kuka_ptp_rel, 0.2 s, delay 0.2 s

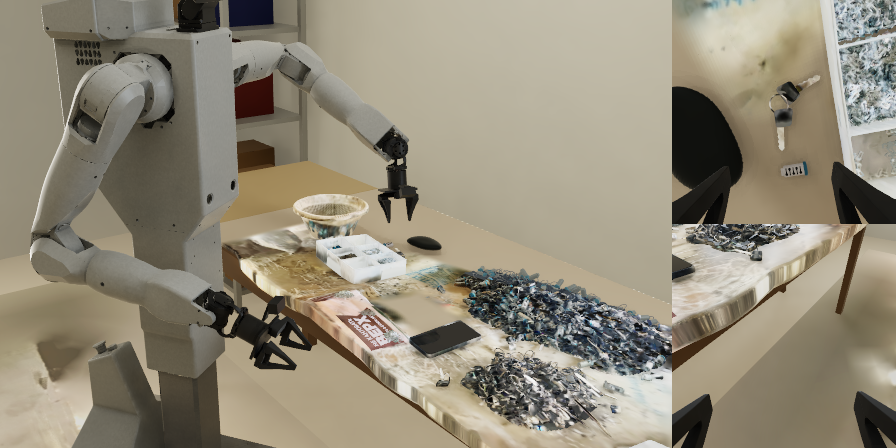R joints 31 -4 -2 111 -4 -12 2, 443 -240 41, 93 3 -36, 2 -100 -2, 89. L joints 58 86 -89 -100 34 35 40, 450 501 113, 13 -16 -98, -81 -58 -1, 63. Torso joints -163. Base. Camera 1045 -1594 886, -33 88 -34, 93 36 0

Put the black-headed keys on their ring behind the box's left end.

END
